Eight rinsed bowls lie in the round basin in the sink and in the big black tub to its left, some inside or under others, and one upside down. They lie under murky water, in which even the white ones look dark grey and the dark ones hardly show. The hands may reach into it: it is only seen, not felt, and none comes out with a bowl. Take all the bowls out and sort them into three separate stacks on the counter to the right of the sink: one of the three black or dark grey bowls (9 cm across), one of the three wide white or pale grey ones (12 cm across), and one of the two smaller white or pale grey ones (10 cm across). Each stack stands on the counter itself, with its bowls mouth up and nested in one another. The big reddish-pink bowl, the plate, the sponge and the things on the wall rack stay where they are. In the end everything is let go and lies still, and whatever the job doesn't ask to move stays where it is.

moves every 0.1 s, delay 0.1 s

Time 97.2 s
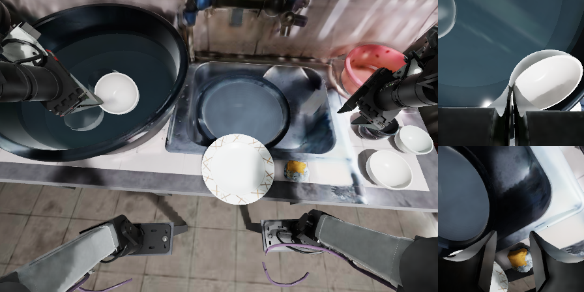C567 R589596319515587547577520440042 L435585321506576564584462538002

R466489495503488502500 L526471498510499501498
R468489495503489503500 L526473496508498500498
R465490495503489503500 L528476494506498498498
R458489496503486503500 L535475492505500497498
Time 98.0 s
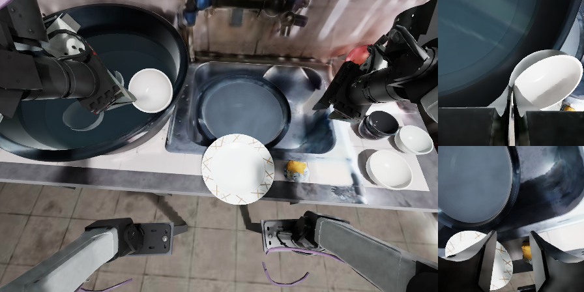C567 R572593320505585552588521458042 L456580319517575564585456529002

R469488494503491502500 L527479495502499496498
R471488494503491502500 L524484500500497497498
R469487495503491502500 L526490503498497498498
R464485496503489502500 L535494504497499498498
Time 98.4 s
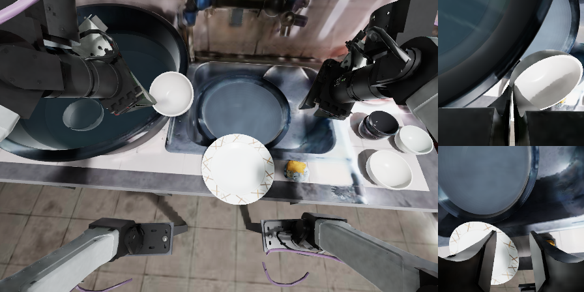C567 R561592321497585553593522470042 L470580317524578558585454526002

R472485496503492502500 L525491503499497498498
R474483497504493502500 L521494507498496500498
R472481499505492502500 L522497510497496501498
R466480500505490501500 L529502513496497501498
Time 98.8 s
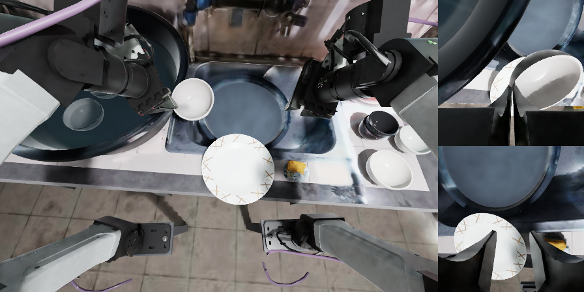C567 R553592320492584553595522479042 L480583317526582551586456527002

R475480501505492501500 L521500509498497501498
R477482503505493501500 L518501511497496502498
R476486504504493501500 L518502515497496503498
R469487506504491501500 L524508518495497504498
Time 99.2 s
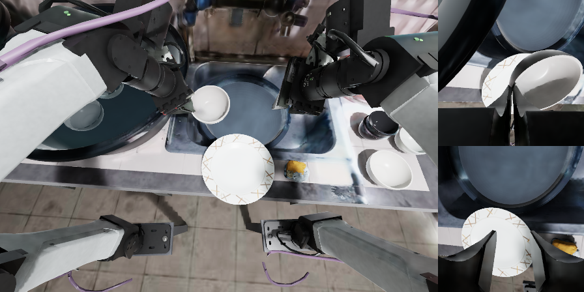C567 R544590320486583554597523489042 L489590319525587542587461529002

R475487506505493501500 L517506513496497503498
R481490511505496501500 L516506512496497504498
R485492514506497501500 L514503513497496504498
R484495516506497501500 L517503514497497504498
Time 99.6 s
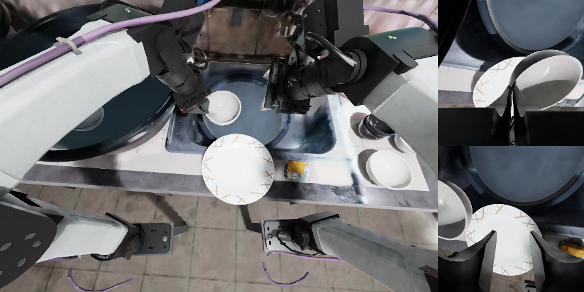C567 R537591320482584551597522497042 L497597323522592533589467531002

R485494516506498502500 L514505511497497504498
R487493514506498502500 L509502508497497504498
R491493513506499502500 L506497507498497503498
R493493511505500502500 L504494507499497503498
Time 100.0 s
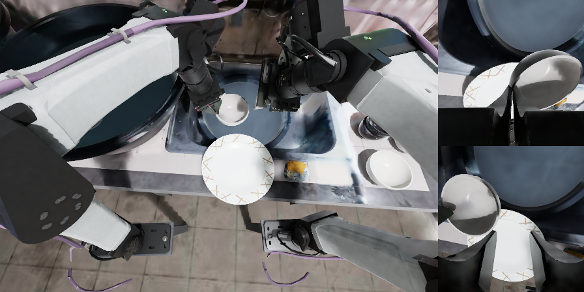C567 R533593324481583552598522501042 L504604326519595525590473533002

R494494510505500502500 L503494506500497502498
R495495509504500502500 L502494504500498502498
R495496508504500501500 L502494504500498503498
R495497507503500501500 L502493505500498502498
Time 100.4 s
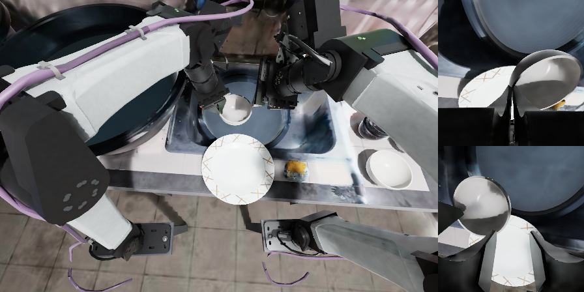C567 R532593325480582553597523501042 L505605327519595523591474533002

R495498506503500501500 L503493505500498502498
R496498505503500501500 L500492503501497502498
R496496504503500501500 L499491502501497502498
R497496503 L497489501502498502498
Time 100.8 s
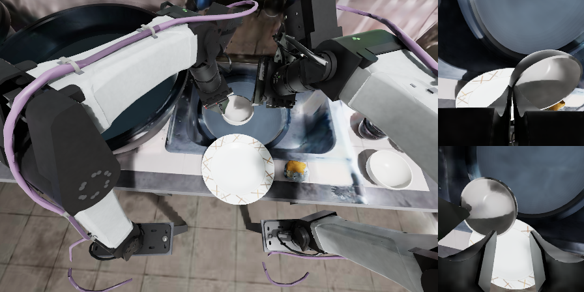C567 R532594327480582554597523501042 L507607328518596521591476533002

R497496502 L496488502502498502498
R497497502 L496488503502498501498
R497497502 L496489503503498501498
R497496502 L496489503503498501498
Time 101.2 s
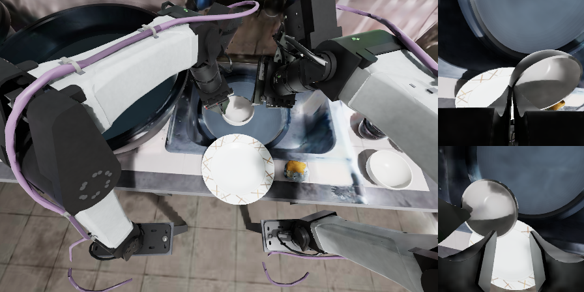C567 R532594327480582554597522501042 L507607328518596521591476534002

R497497501 L496489503503498501498
R497497501 L496489503502498502498
R497497501 L496489503502498502498
R497497501 L496489503503498501498
R497497501 L496489502503498501498
R498496501 L496489502503498501498
R499497501 L496489502502498501498
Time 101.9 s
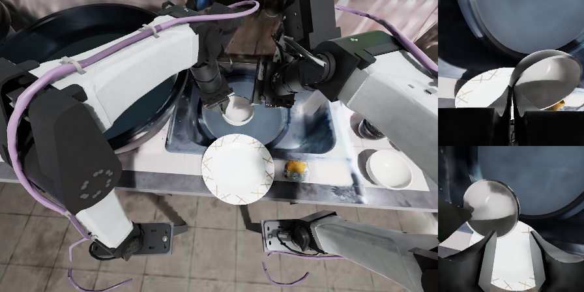C567 R531594327480581554597523502042 L507607328518596521591476534002

R500497501 L496489502502498501498
R500497501 L496489502503498501498
R500497500 L496489502503498501498
R500497500 L496489502503498501498
R500497500 L496489502502498501498
R500497500 L496489502502498501498
R500497500 L496489502503498501498
R500497500 L496489502503498501498
R500497500 L496489502503498501498
R500497500 L496489502502498501498
R500497500 L496489502502498502498
R500497500 L496489502503498501498
R500503500500500500500 L498494501501499501498
R500508500499500500500 L500500500500500500498
R500514500498500501500
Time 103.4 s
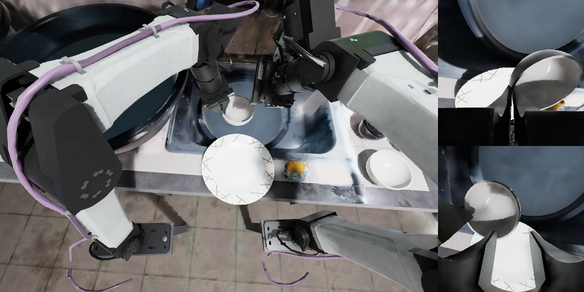C567 R531594327480581555597523502042 L507607328517596521591476534002

R500519499498499502500
R500521501498499502500 L499497500
R498522502498499503500 L499496500
R497519506499499503500 L499496500
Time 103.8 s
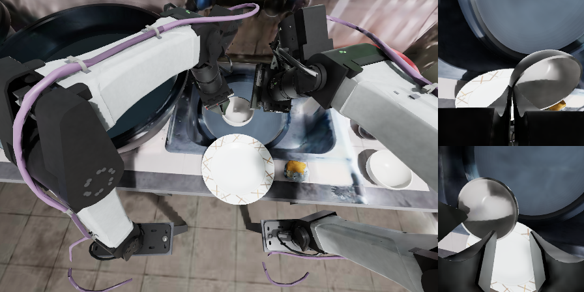C567 R531599326480582554597523501042 L507608328517597520591477534002

R496518508499499503500 L499496500
R496517509498499503500 L499496500
R496516508498499503500 L499496500
R496515506498499503500 L499496500
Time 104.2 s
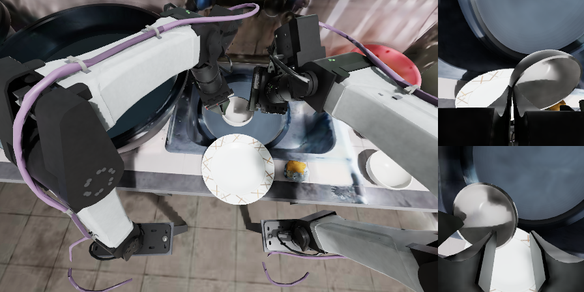C567 R531602328480581555597523502042 L507608328517597520591477534002

R497514505498499502500 L499496500
R497514506498499502500 L499496500
R497513506 L499496500
R498512504497500502500 L499496499
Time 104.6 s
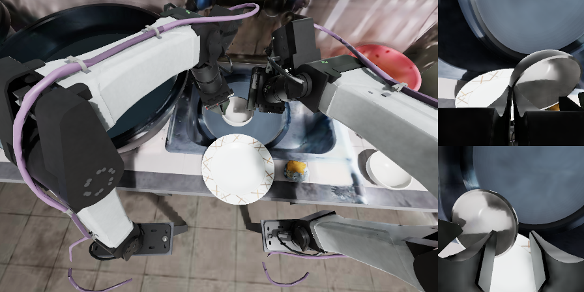C567 R530604330480581555597523502042 L507608328517597520591477534002

R498510502497500502500 L500496500
R499509500497499502500 L500496500
R499509500497499502500 L500496500
R499509499497499502500 L500496500
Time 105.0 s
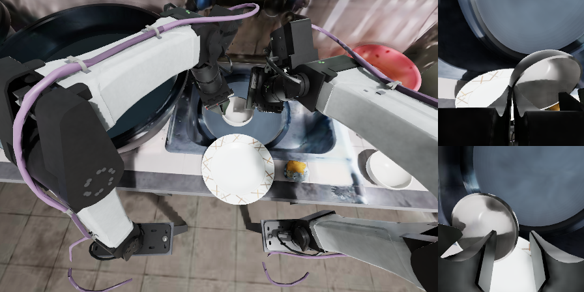C567 R530605331480581556597524501042 L507608328517597520591477534002

R499509499497499501500 L500496500
R499509499497499501500 L500496500
R500509499497499501500 L500496500
R500509499497499501500 L500496500
R500509499497499501500 L500496500
R499509499497499501500 L500496500
R500509499497499501500 L500496500
R500508498497499501500 L500496500
R500507498497499502500 L500496500
R499507499498499502500 L500497500
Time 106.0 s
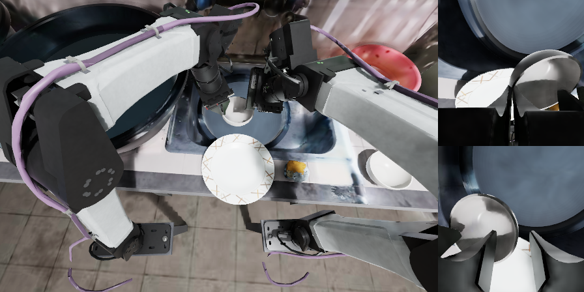C567 R530606331480581555597523501042 L507608328517596520591477534002

R499506499498499502500
R500506499
R500505499
R500505499
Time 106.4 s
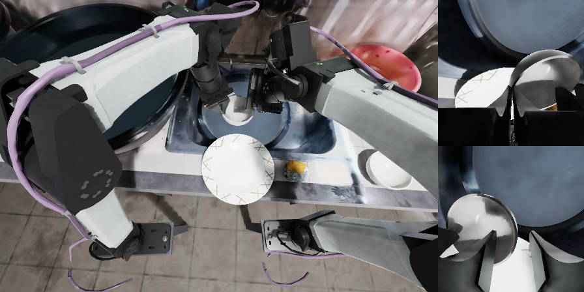C567 R530606331480581555597524501042 L507607328518596521591476534002

R500505499497499501500
R500504499
R500504499
R500504499
R500504499
R500504499
R500503499
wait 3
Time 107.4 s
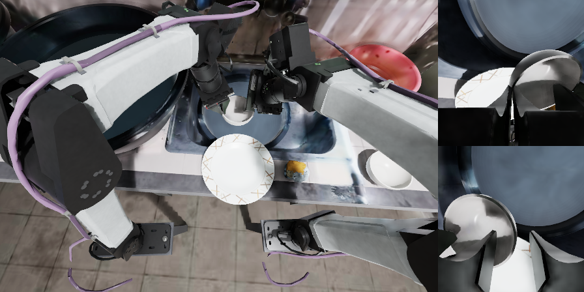C567 R530607331479582554597525501042 L507607328518596521591476534002

hold
hold
hold
hold
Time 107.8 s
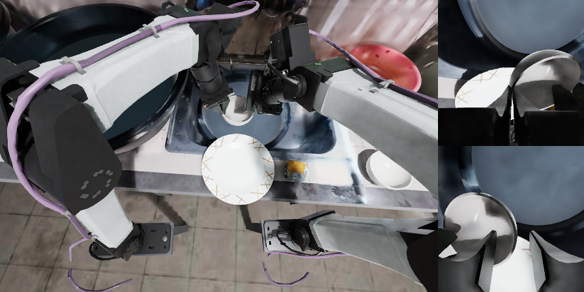C567 R530608331478582553597525501042 L507607328518596521591476534002

R500498501
hold
hold
hold
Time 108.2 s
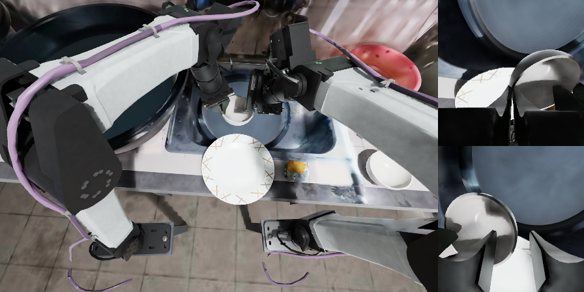C567 R530607331478582553597525501042 L507607328518596521591476534002

hold
R500500501501500500460
R500500501501500500460
R500500501501500500478
R498499501501499501494
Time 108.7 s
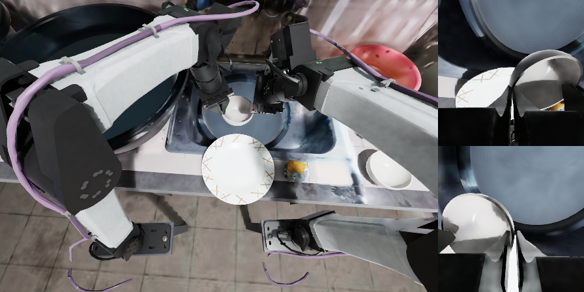C567 R530607331479582553597524501007 L507607327517596521591477534002

R498499501501499501494
R498499501501499501494
R498499501 L500501500500501500528
R498499501 L500501500500500500528
R498499500 L500501501500500500521
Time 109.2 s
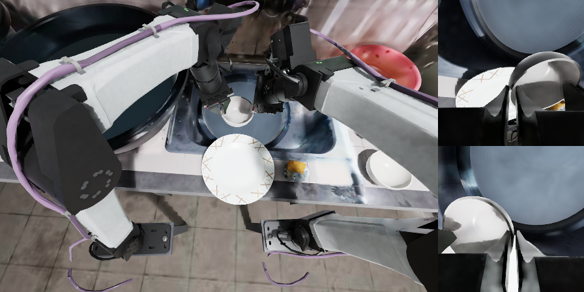C567 R530607331479582553597524501006 L507607327517596520591477534018

R498499501
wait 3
R503507501501501500495 L499491498
R506515500 L497481496
R521517498501504500495 L494469492501498501500
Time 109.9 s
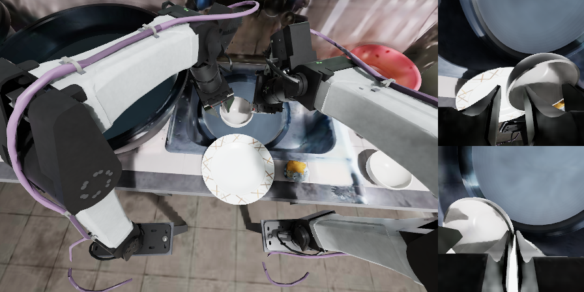C567 R530608331478582553597525501006 L507607327517596520591477534028

R535516495500506500495 L491459487502496502500
R537508496501506500495 L489459484502495502500
R537496496503505500495 L487467482503490504500
R536489495504504500495 L484476482503487507500
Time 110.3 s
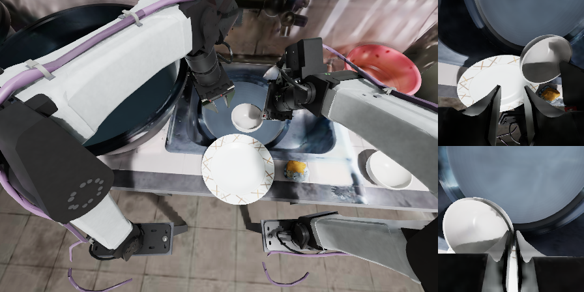C567 R540614329482584551597524493006 L506597325517596523590475535028

R540488493503504500495 L482483482503484509500
R528493491 L484491487502487508500
R528497486499502500495 L477494490502485508517
R530498483497502500495 L470496493502484509517
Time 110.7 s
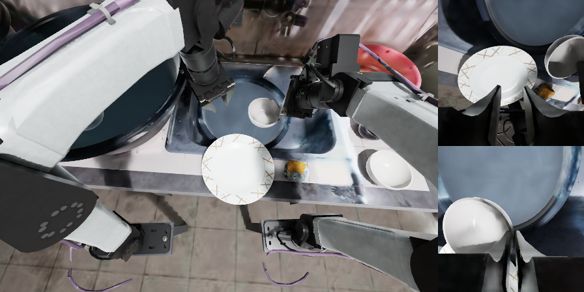C567 R552610331486581556596525488006 L505590321512595529587476543031

R540496481497504500495 L465495493502482510510
R527496483498502500495 L471495495502486508500
R525494484498501500495 L466494498503485509500
R527492485499501501495 L460495500503484510500
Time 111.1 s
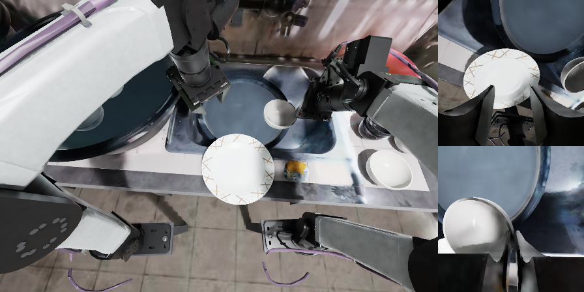C567 R564610328489582556595524482006 L499587319503595532582479553045

R538491485499504501495 L452494501503482510500
R526489489 L460496501502485509500
R524486491501502500495 L458495502502485509500
R526485491501501500495 L455495503503485510500
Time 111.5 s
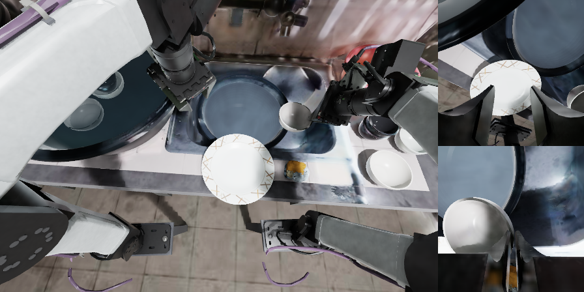C567 R575609325492583555594524477006 L490585320494593535576481562045

R537484489500504500495 L447493505503483510500
R526488491 L456494503503486509500
R523491490499502501495 L456495502503486509500
R525494489498502503495 L454496502502486510500
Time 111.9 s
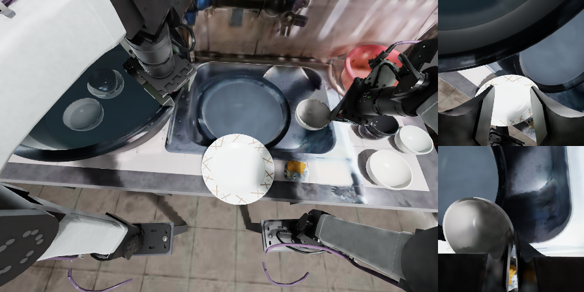C567 R586605324497582558593523472006 L479582323485591538568482571045

R535493487498504503495 L447496504503484510500
R525494491498502502495 L456497502502486509500
R522494491498501502495 L458498500502486509500
R523494490498502503495 L457500500503486510500
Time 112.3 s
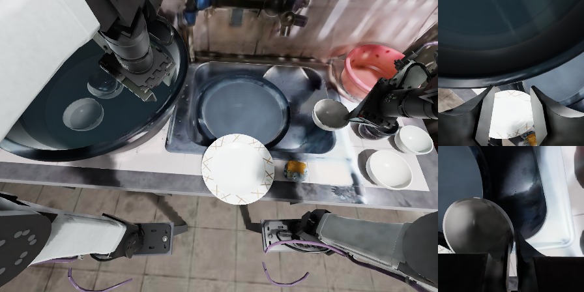C567 R598603322500582558591524467006 L468581325476589538559483579045

R534492488498504503495 L450501501503484510500
R523494490498503502495 L458500501503486509500
R521495491498502503495 L461500502504486509500
R523495490498502503495 L461503501505486509500
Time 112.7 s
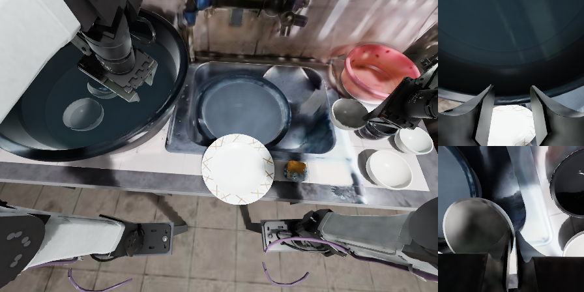C567 R609600320503582558589523462006 L456581325465587535550485586045

R534494489499504503495 L456506502506483510500
R523497490499503503495 L463502504506486508500
R521498490499502503495 L465503505507486509500
R523498491499502504495 L464506504508485509500
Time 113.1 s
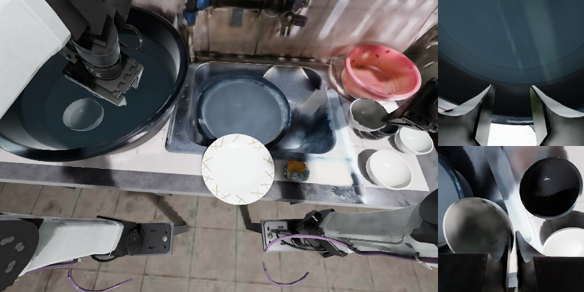C567 R620598317507581558587523457006 L448583324458585532541486590045

R534496490499505503495 L458510502508483510500
R523498491499503503495 L466506503507486509500
R521500491499503504495 L468507503508486509500
R523501491499503504495 L467510502509485509500
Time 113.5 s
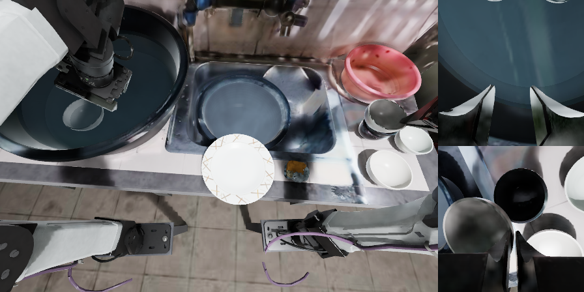C567 R631597315511581558585523452006 L440587323449581529531486594045

R533502490499505504495 L461515499509483510500
R523503491499503504495 L467509501508486509500
R521505491499503504495 L469509501508486510500
R523506491500503504495 L468512500509485510500
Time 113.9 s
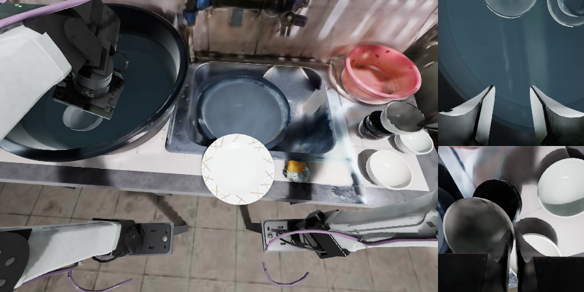C567 R642597313514581557582523448006 L432593322442578525521484596045

R532506490500505503495 L463519496509482511500
R523507491500504504495 L469512498508485509500
R522508492500503504495 L470510499509485510500
R524509493500503503495 L468511499509485511500
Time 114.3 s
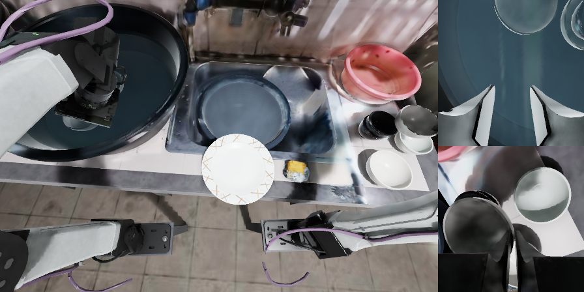C567 R653599310517581556579523443006 L426599320435574521510481598045

R533510492500504503495 L463519494508483511500
R522510492500504503495 L469513496507486510500
R518514493500503504495 L468512500507488509500
R514515494500502504495 L468513503506490509500
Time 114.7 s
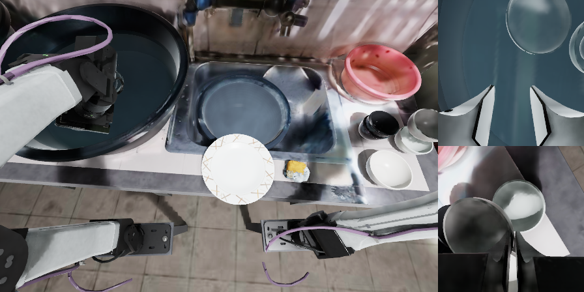C567 R663601308520580556576523440006 L419605318430569516499477597045

R518516496501502503495 L466517500505490508500
R517516495501503503495 L469518500503491508500
R514513496501502502495 L474516501502493507500
R511509500 L477514502500495507500
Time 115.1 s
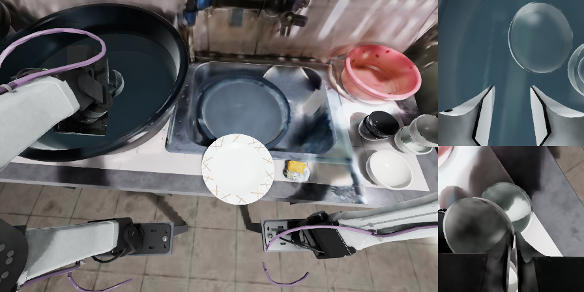C567 R668606306520581555574524437006 L412609318427566514492471595045

R508508501 L479512500499497506500
R505509501 L480511499497498506500
R504510501 L481511498497498505500
R503512501 L483512499496498505500
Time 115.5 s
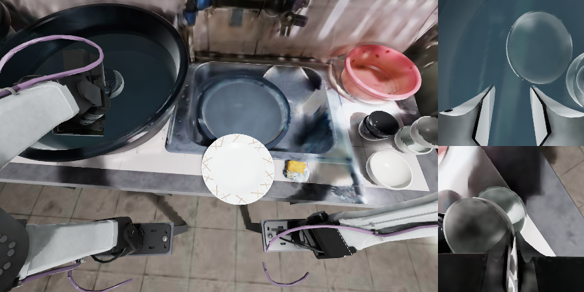C567 R671608306521581555574523437006 L408611319425565514490468594045

R502516500501501502495 L484513498496499505500
R501517499 L485513497496499504500
R499516499500501503495 L487511496496499504500
R498514499500501504495 L489509497496499504500
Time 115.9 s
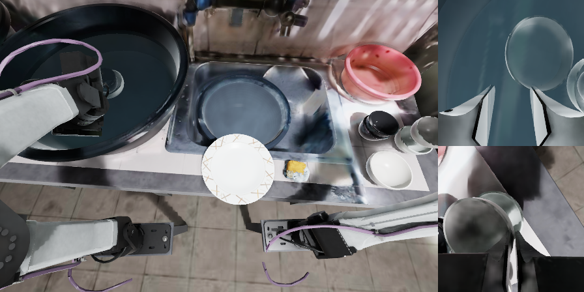C567 R672609307523580556574523437006 L406613320425564514491468594045

R497513499500501504495 L491509497496499503500
R496513498500501504495 L492509496496498503500
R496512498500501504495 L492509495496498503500
R496512498500501504495 L492509495496498503500
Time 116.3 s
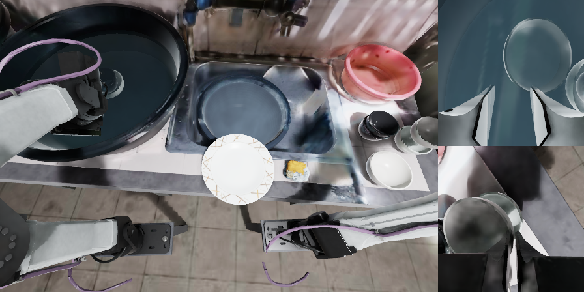C567 R673609307523580556574522437006 L405613320424564515491468594045

R496511498500500504495 L492509495496498503500
R496511498500501504495 L492509495496498503500
R496511498500501504495 L492509495496498503500
R496511498500501504495 L493507495496498503500
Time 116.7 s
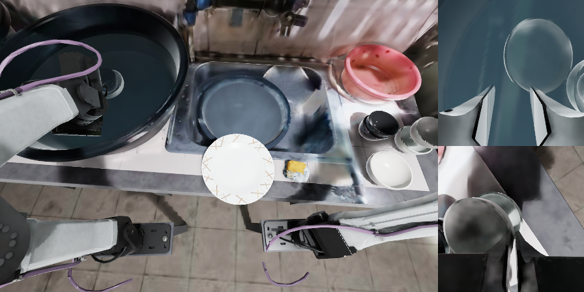C567 R673609307523580556574522437006 L405614320424564514491468594045

R496511498500500504495 L494503496497499503500
R496511498500501504495 L496499498
R496510499500500504495 L497499498
R496509499500500503495 L497499498
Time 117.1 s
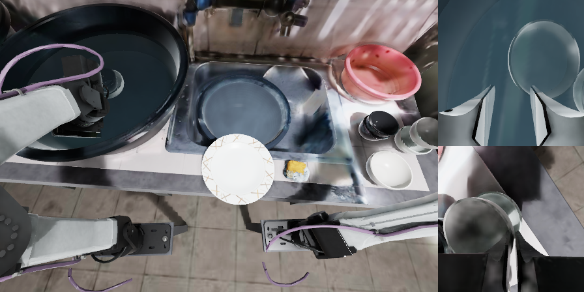C567 R673610306523580556574523437006 L404615319423563512491470595045

R496509500500500503495 L498499498
R496508500500500503495 L498499498
R496508500500500503495 L498499498
R497508499500500503495 L498499498
R496508500500500503495 L498499498
R496508500500500503495 L498499499
R496508500500500503495
